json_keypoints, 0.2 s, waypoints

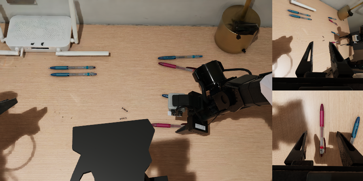R 272 -169 58, 9 49 -87, 98 -18 0, 56. L 299 234 218, 60 -65 -46, -26 -71 65, 31. Camera -11 7 851, 44 -8 -90, -13 -99 3
{"right": {"points": [261.1, -227.1, 161.9, 234.7, -161.7, 57.7, 309.4, -175.7, 57.6]}, "left": {"points": [227.1, 311.7, 274.2, 292.7, 215.6, 235.2, 306.1, 252.1, 201.7]}}

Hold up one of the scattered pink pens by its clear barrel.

{"right": {"points": [261.0, -226.8, 162.0, 236.3, -161.7, 57.8, 307.4, -174.8, 57.8]}, "left": {"points": [227.0, 311.7, 274.0, 292.8, 216.0, 234.6, 305.9, 251.7, 201.9]}}
